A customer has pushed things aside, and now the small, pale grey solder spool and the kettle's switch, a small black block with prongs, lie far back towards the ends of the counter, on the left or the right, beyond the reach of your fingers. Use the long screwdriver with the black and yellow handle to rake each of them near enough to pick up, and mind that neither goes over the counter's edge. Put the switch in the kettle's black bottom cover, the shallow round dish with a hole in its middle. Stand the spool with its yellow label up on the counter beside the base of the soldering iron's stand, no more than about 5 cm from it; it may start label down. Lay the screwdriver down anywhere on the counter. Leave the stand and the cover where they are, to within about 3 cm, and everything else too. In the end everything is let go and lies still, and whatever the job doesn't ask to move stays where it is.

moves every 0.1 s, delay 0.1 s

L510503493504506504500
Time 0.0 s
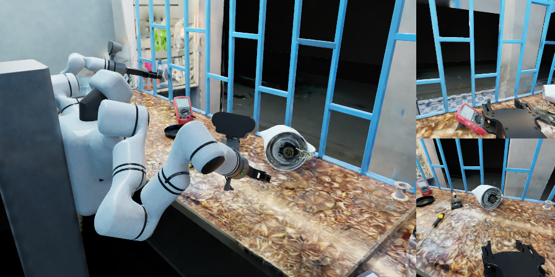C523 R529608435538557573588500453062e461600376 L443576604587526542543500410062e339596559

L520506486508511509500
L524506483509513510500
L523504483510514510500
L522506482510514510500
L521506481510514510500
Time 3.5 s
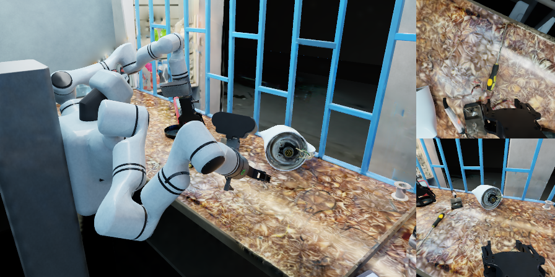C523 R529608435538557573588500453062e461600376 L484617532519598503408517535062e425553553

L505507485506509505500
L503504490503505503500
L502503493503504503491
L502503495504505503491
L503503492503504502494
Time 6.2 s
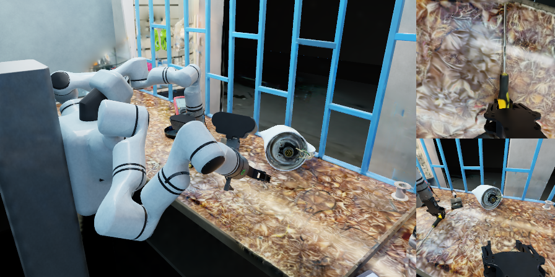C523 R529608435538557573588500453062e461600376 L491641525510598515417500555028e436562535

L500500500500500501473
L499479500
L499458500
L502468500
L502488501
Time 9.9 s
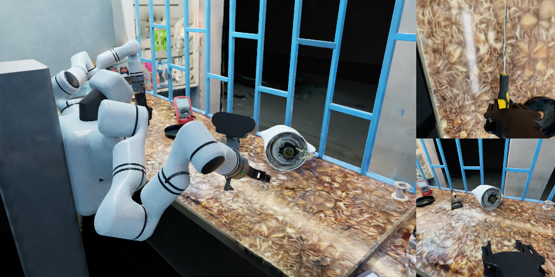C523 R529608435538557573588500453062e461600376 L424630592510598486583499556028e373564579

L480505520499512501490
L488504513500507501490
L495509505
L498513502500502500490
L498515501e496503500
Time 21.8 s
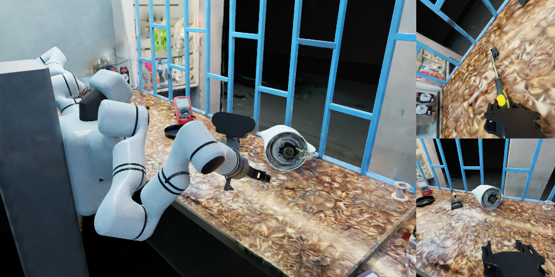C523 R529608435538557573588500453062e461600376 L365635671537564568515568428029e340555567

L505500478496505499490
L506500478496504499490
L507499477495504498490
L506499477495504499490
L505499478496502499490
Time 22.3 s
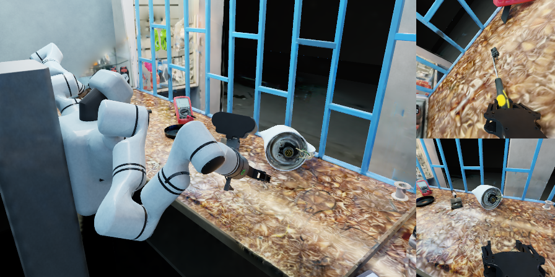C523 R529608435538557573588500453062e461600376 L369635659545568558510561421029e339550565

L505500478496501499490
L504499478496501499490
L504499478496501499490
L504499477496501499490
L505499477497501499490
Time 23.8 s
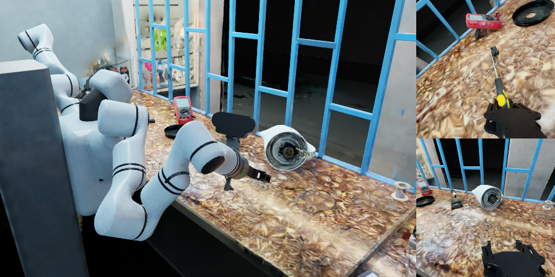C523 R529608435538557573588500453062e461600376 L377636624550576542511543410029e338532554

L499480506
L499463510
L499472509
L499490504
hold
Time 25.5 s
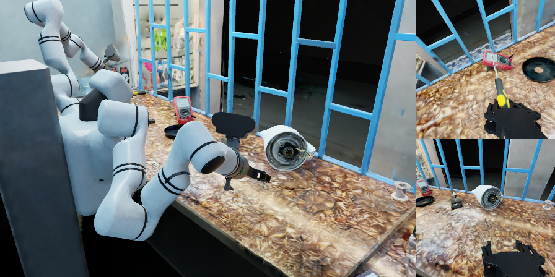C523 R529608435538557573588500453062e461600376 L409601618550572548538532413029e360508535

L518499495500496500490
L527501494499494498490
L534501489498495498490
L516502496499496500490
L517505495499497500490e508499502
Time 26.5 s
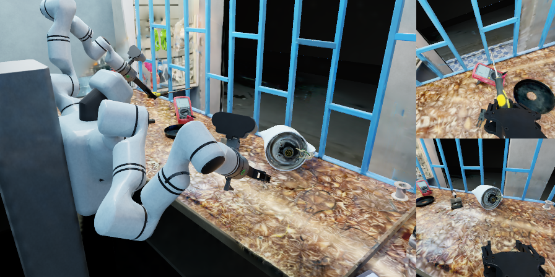C523 R529608435538557573588500453062e461600376 L435602611548571552551526418029e372506534

L530511490499495499490
L514509496499496500490
L515509495499496500490
L525509493498494498490
L530512489498495499490
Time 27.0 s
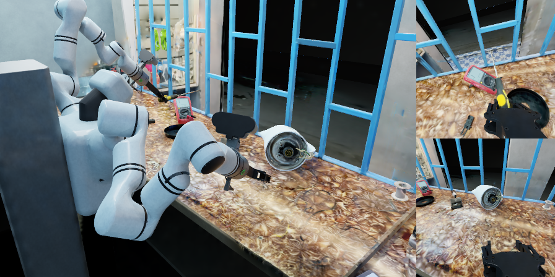C523 R529608435538557573588500453062e461600376 L447605607546571554559521422029e382506536

L515509496499496500490
L517509492499496500490
L524510489498493499490e539507480
L531512484498495499490
L520508490500497499490
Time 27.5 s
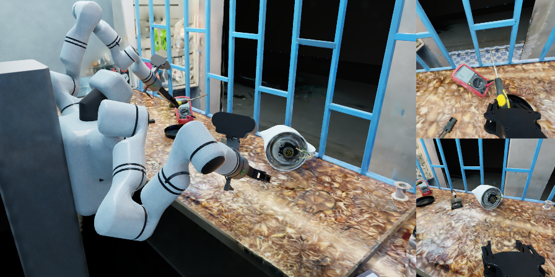C523 R529608435538557573588500453062e461600376 L462610601543572555568515428029e399510530

L518509486499496500490e536513463
L519510484498493499490e551525437
L533510473499497500490e554544424
L520509482
L514510481501499504490e523535456
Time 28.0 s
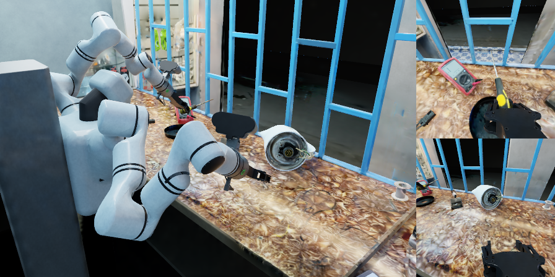C523 R529608435538557573588500453062e461600376 L473614593540573556576507436029e418519510

Re500500500 L510508485e511519476
Re500500500 L505503494e501503495
Re500500500 Le497495504
L508504489499496499490
Re500500500 L508504489499496499490e506514483
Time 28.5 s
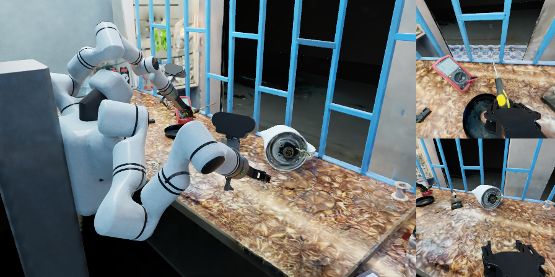C523 R529608435538557573588500453062e461600376 L476617588537573557578508438029e423526500

Re500500500 L505504493501502502490e500503496
Re500500500 Le498494505
Re500500500 Le497494505
Re500500500 Le497495505
Re500500500 Le498495505
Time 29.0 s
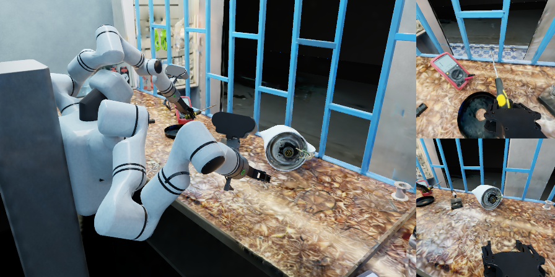C523 R529608435538557573588500453062e461600376 L478618586537574557579508439029e424528498

Re500500500 Le497495505
Re500500500 Le497495505
Re500500500 Le497495505
L508504488499497499490
Re500500500 L508504488499497499490e504512486
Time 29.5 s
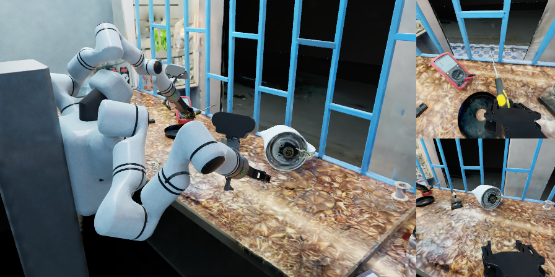C523 R529608435538557573588500453062e461600376 L478618585536574557580507440029e423527499

L507503491
Re500500500 L502500499e500499501
Re500500500 L502500499e499497503
Re500500500 Le498495505
Re500500500 Le498495505
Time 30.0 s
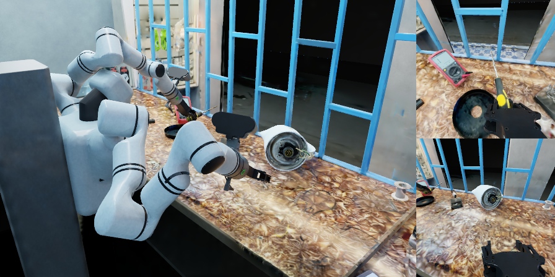C523 R529608435538557573588500453062e461600376 L480619583535574557581507441029e424530496

Re500500500 Le498495505
Re500500500 Le498495505
Re500500500 Le498495505
Re500500500 Le498495505
Re500500500 Le498496505
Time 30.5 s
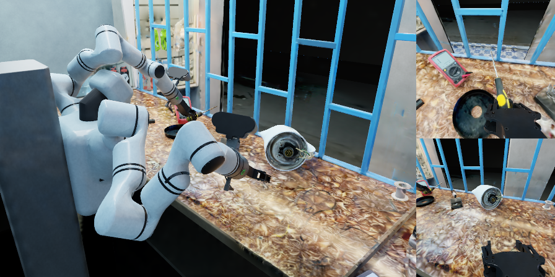C523 R529608435538557573588500453062e461600376 L480619583536574557581507441029e423528497

L506504487498497499490
Re500500500 L506505487498497499490e502509487
Re500500500 L503503493e500503495
Re500500500 Le499497502
Re500500500 Le498496504
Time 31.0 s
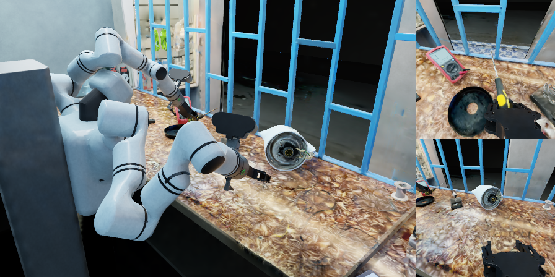C523 R529608435538557573588500453062e461600376 L482621579535575557582505443029e424530495

Re500500500 Le498496504
Re500500500 Le498496504
Re500500500 Le498496504
Re500500500 Le498496504
hold
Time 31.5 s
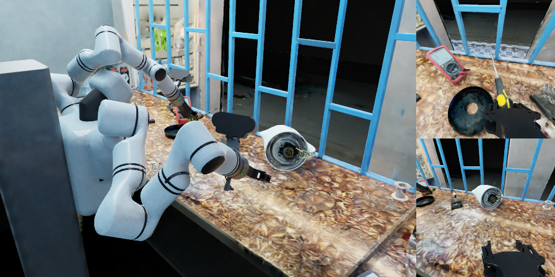C523 R529608435538557573588500453062e461600376 L481621579535575557582505443029e423529497

hold
hold
hold
hold
Re500500500 Le500499500
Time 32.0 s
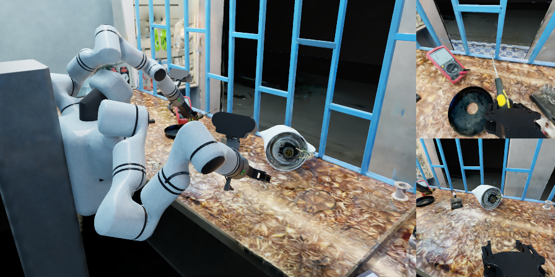C523 R529608435538557573588500453062e461600376 L481621579535575557582505443029e423528497

Re500500500 Le499498501
Re500500500 Le499498502
Re500500500 Le499497503
L506506488499497499490
Re500500500 L506505488499497499490e503509488
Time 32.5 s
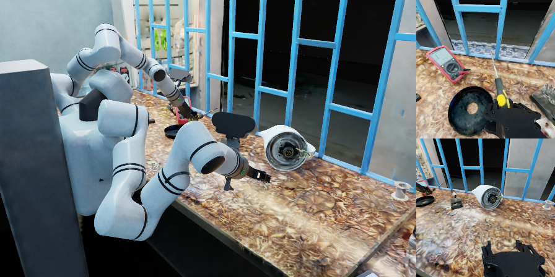C523 R529608435538557573588500453062e461600376 L481621579535575557582505443029e423527498

Re500500500 L503502494e500503495
Re500500500 Le499498502
Re500500500 Le499497503
Re500500500 Le499497504
Re500500500 Le499497504
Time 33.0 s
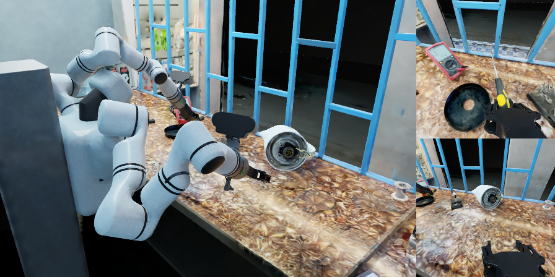C523 R529608435538557573588500453062e461600376 L483622576534575557584504445029e423529496

Re500500500 Le499497504
Re500500500 Le499497504
Re500500500 Le499497504
L506506487500497500490
Re500500500 L506506487500497500490e502507492
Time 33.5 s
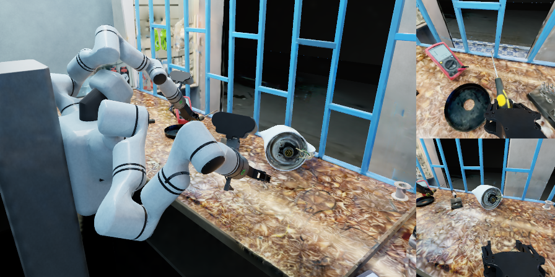C523 R529608435538557573588500453062e461600376 L483622576533575557585503447029e423528497

Re500500500 L504502494e500500500
L501500499500500500490
Re500500500 L502500498e500499501
Re500500500 Le500498502
Re500500500 Le499497504
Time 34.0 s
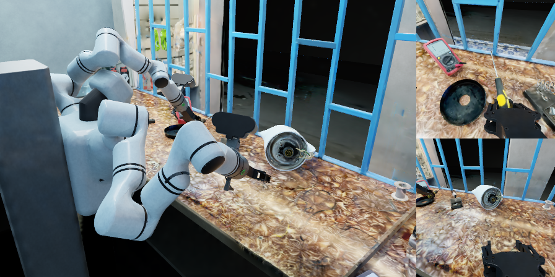C523 R529608435538557573588500453062e461600376 L484624573532575557585503448029e424530495

Re500500500 Le499497504
hold
hold
hold
hold
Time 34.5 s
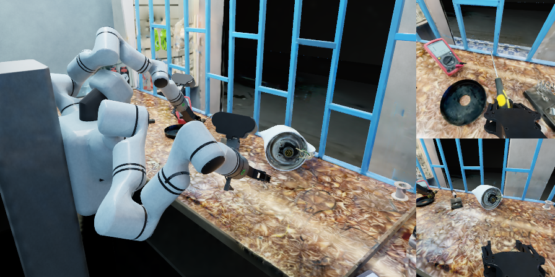C523 R529608435538557573588500453062e461600376 L484624573532575557585503448029e424529496

Re500500500 Le500500501
hold
hold
hold
hold
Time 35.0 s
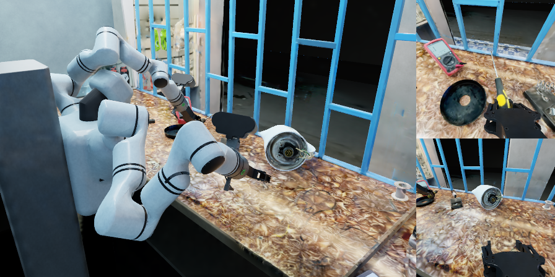C523 R529608435538557573588500453062e461600376 L485624573532575557585503448029e424529497

Re500500500 Le500500500
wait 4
L506507497499508500490
L513514493498516500490
L512518494498517499490
L511517495498516499490
L505511498498509500490
L501511501498502499490
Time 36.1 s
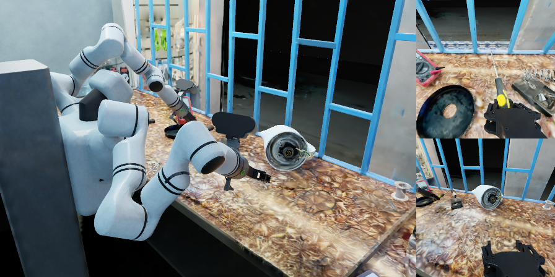C523 R529608435538557573588500453062e461600376 L491630569546576545568502427029e425527506

L501513500499502500490
L499515500
L500512500500501500490
L501510499
L499510500500501500490
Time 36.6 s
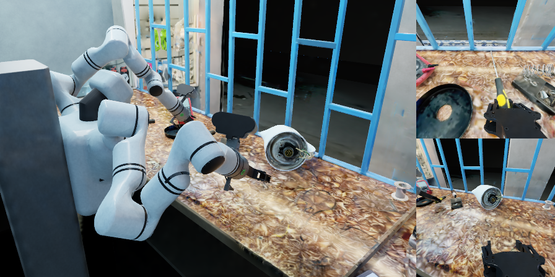C523 R529608435538557573588500453062e461600376 L492636569548576543566500425029e427529511

L499509500
L499509500500501501490
L500509499e502502510
L500505500500501500520e501500509
L499501501498497498520
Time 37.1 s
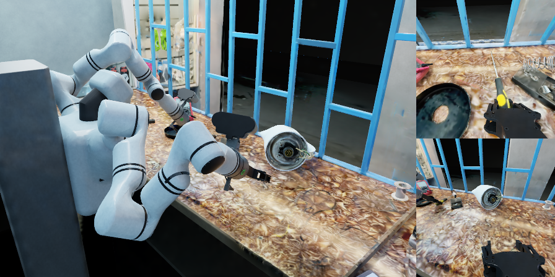C523 R529608435538557573588500453062e461600376 L492640569549577542564502423029e429531512

L499500501500500500517
hold
hold
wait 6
R501501515498500503500 L497486498
R502503530496499507500 L495472496
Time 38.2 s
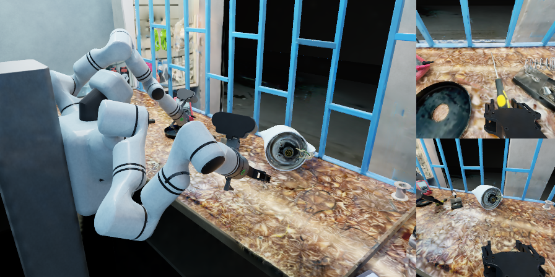C523 R529608435538557573588500453062e461600376 L492640569549577542564501423046e428531514

R503502536494498506500 L497462495
R503500522496498503500 L499475497
R501500523496498502500 L493484504500501499500
R500503530496500506500 L484488512500502501500
R499502536495498505500 L482486515499502500500
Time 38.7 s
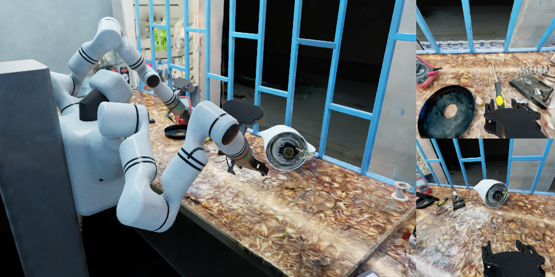C523 R529610451530567568588509453062e472594377 L487628568549577541563501422046e420521513

R501500522496498502500 L489490510
R499501523497499501500 L486495514499502500500
R497504530496500504500 L479498521500504501500
R495503536496498503500 L474499526498503501500
R499500523 L484499516e480494532
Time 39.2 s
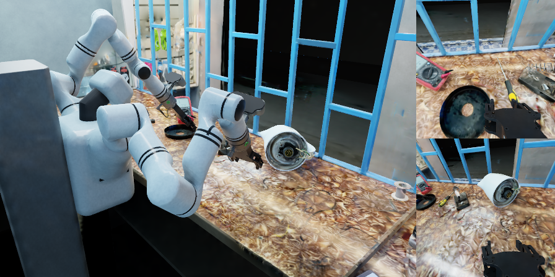C523 R528613466523574564587514452062e485588381 L478626576550578537558502418046e412515526

R496501523498499500500 L484498516498501499500
R493505529497501503500 L478499520498502500500
R491504535497499502500 L472499527499503501500
R496500523 L483499517
R494501523498499499500 L483499516498501500500
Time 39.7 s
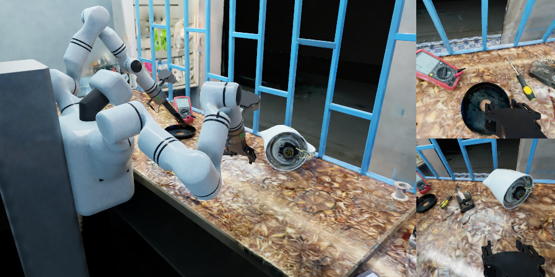C523 R525615478520577560586516451062e495583388 L469626584550580533552503415046e400514541

R490506528497501501500 L478500520499504501500
R487504535 L473499528498502500500
R493500523499499499500 L483499518
R491501522 L482498518499500500500
R488506527498501501500 L478499520499504501500
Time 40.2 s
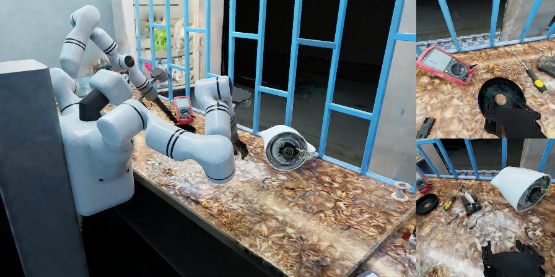C523 R520618491519580557585515450062e504580400 L458626593551582528547501412046e386516552

R484506533 L473499527499503501500
R490501523 L481499520e486504506
R489502522499500499500 L482500518499501500505
R486507527 L479499520498503500505
R481505534499500499500 L471500528499502501500
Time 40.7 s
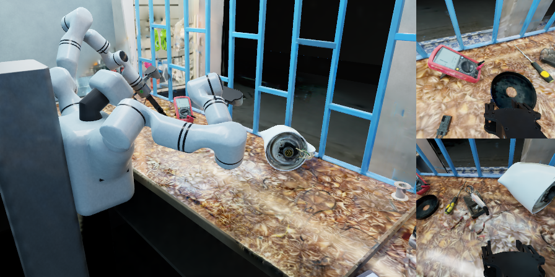C523 R514621504520582554583515447062e510578414 L448626602551583523539501408049e377518557

R487502521 L480500519e496502503
R487502522500500499500 L480501517499501501500e501502502
R486507526499502499500 L481499518499504501500
R480506533499501498500 L473500526499503502500
R487502521 L481501517
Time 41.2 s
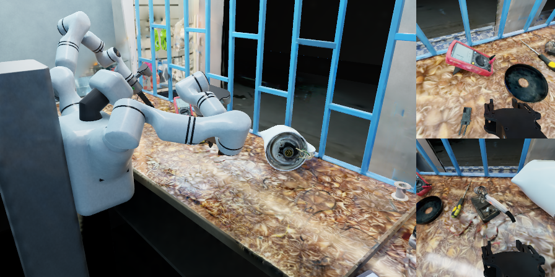C523 R507625517523583552582513444062e512578433 L437626612551584519533501406050e372522561

R485502522500500499500 L482501517499501501500
R485505526500503498500 L479500519499504501500
R479505533500502498500 L471501527500504502500
R486503521 L480502516e506509508
R486502521500501498500 L481503516499502501500e507512509
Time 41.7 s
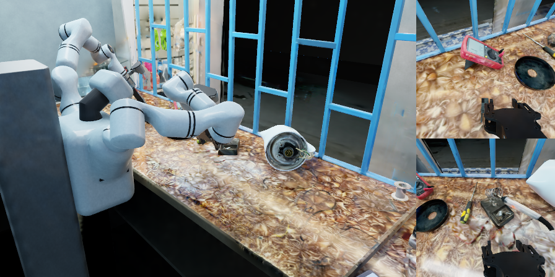C523 R499627529527582550580510441062e509578452 L426626622550585515528501404050e371527565

R486504527500503497500 L481501518498504501500
R479503534500502497500 L472502525499503502500
R486502521 L480503515499502502500
R487501521500502498500 L492503505
R488501527500505496500
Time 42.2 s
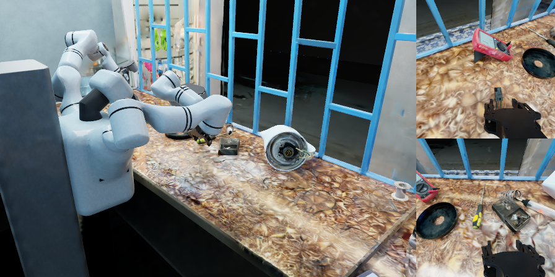C523 R493628541532581549577507437062e501578466 L416626630549587511523500403050e373535571

R483500531500504496500
R487500522500502497500
R490499518500502497490
R492499517500503497490
R492499517501502498494
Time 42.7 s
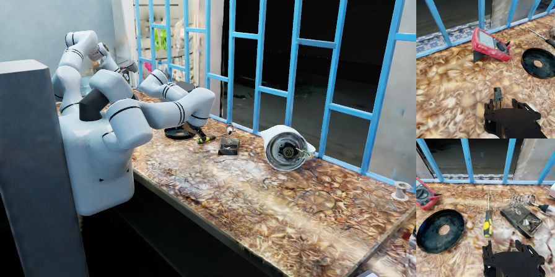C523 R488628552540579546573502432057e490576479 L417626630549587511523499403050e373535571

R493499514501502498500
R495499511
R495499509500501499500
R497500507
R497499507500501499500
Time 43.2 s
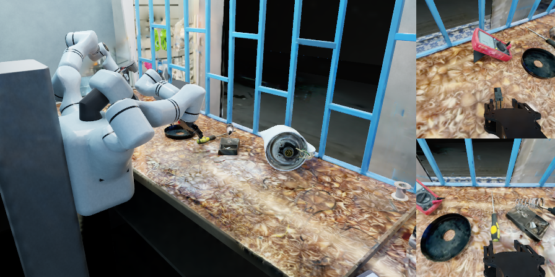C523 R486628558544578545571501429054e484575484 L417626630549587511523499403050e373536571

R497499506
R496499506501501499500
R497500506
R498500505
R499500502
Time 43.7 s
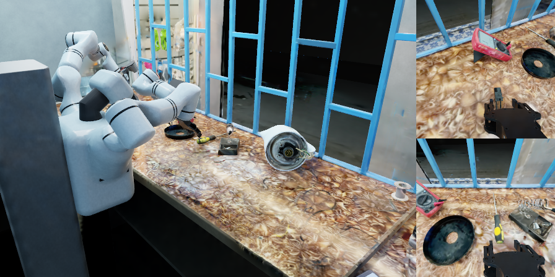C523 R484628561546577545569501428054e481574486 L417626630549587511523499403050e373536571

hold
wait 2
R508509508500500499500 L507512501501502500500
R517518514 L514524503501504501500
R519522514 L515528502500504501500
R517521513499500500500 L513526502500504501500
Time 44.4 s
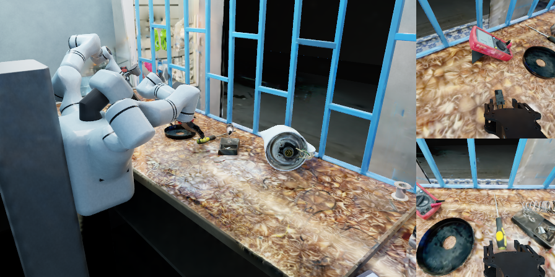C523 R488632565546576545570500428054e480576486 L420631631549586510519500402050e375539573

R512518510 L509520501
R509515507 L507516500
R506511505 L505511501
R504507503 L504508501
R502504501500500500460 L502503501500500500460
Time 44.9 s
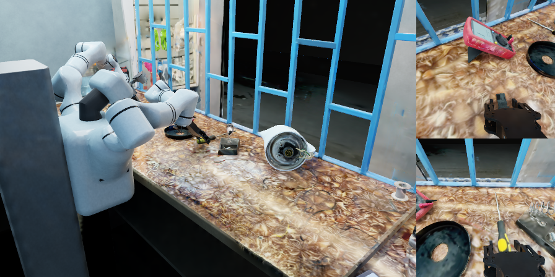C523 R493639570546577545570500428054e479579486 L425639631549587508517500401050e379546576

R501502500500500500460e502496500 L501501501500500500460
R501501499500500500460e502496500 L500500500500500500462
R501499500500500500472 L500500499500500500477
R501499500500500500472 L500500500500500500477
R501500500500500500472 L500500500500500500477
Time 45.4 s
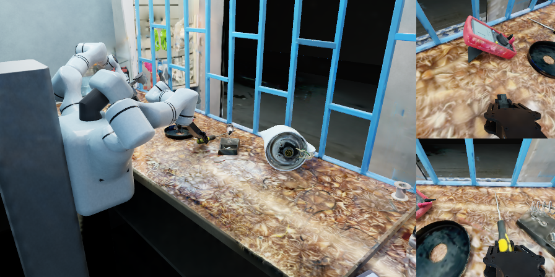C523 R494640570546577545570499428029e479578486 L425640631549587509517500401025e379546576

R500479500 L494481499
R500458500 L488462497
R501466502 L492469501
R501488501 L498489502
hold
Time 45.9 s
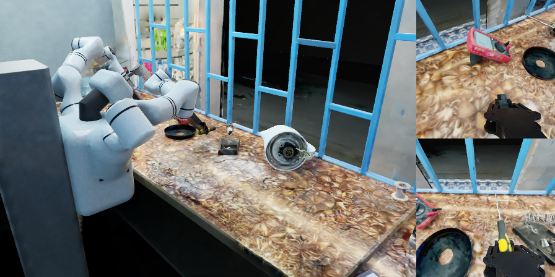C523 R494629570546576545570500428029e479573487 L422630631549587509517500401025e377541574

hold
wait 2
R502486494498500497490 L510499492500502500490
R505473488497499495490 L521497484500504500490
R507465487497498495490 L530494481500505500490
R506478491498499497490 L519495489
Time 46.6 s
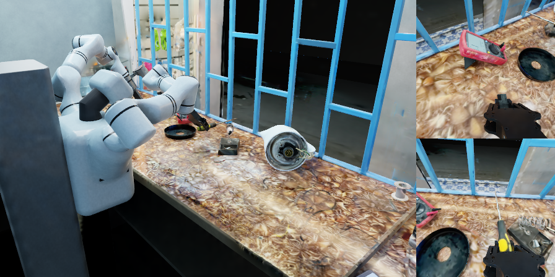C523 R495623566549576543571494430029e480569486 L427630627549587506514500401025e379538573

R508479490498500497490 L519496488500503500490
R510476484496499496490 L522497484500504500490
R514470481496499495490 L530495480500505500490
R509482488498500497490 L519497487500503500490
R511485487499500497490 L519496488501504500490
